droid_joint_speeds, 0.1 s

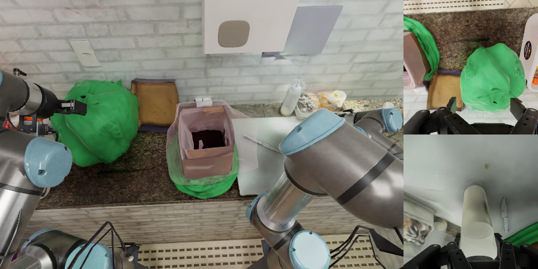R joints 35 -89 125 -122 -50 -97, 484 -475 161, 50 41 -77, -64 77 -1, 56. L joints 71 -127 111 -103 -81 -15, 373 365 443, 50 -1 -87, 3 100 1, 88. Camera -91 -1 981, 56 -2 -83, -5 -100 0

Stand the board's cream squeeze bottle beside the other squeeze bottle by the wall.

[0.00, 0.00, 0.00, 0.00, 0.00, 0.00, 0.82, 0.00, 0.00, 0.00, 0.00, 0.00, 0.00, 0.00]
